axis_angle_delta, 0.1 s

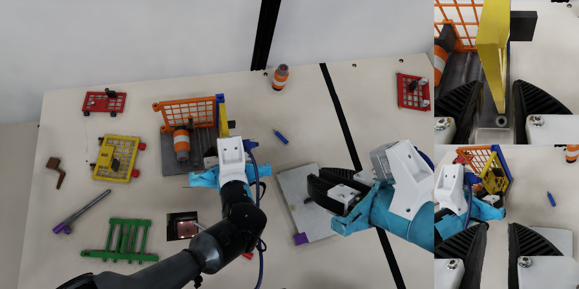R 252 -212 207, 63 49 -60, 37 -87 -33, 21. L 387 -72 56, 81 0 -58, 0 -100 0, 26. Camera 119 -21 686, 41 -5 -91, -13 -99 0

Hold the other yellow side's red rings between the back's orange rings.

right gripper: 1.9
left position: 0.0 0.0 0.2; rotation: -0.12 -0.95 -0.30 0.5; gripper: 2.8
